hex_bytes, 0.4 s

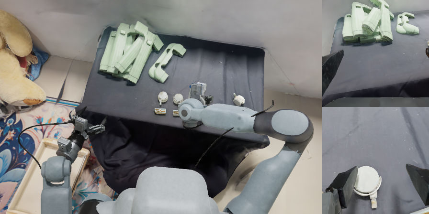R 223 1093 578, 33 73 61, 94 -20 -26, 67. L -260 1006 453, 35 24 91, 93 1 -36, 101. Camera 1168, 1 91 42, 100 -2 0

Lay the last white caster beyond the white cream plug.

7E9A468C062384894E544800800800800800800000
